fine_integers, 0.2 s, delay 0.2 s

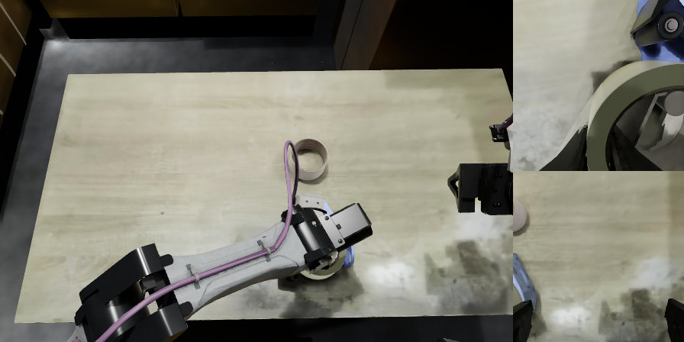R 273 -351 263, 47 2 -88, 1 -100 -2, 89. L 228 -85 52, 25 -3 -97, -17 -99 -1, 14. Camera 57 -1 818, 40 -1 -92, -2 -100 0
27280,-35149,26281,-30264,-65,-7616,8939,22815,-8503,5176,30986,-2692,3908,1390

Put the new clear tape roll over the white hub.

27287,-35146,26269,-30270,-69,-7604,8951,22657,-8558,5065,30975,-2727,3845,2678
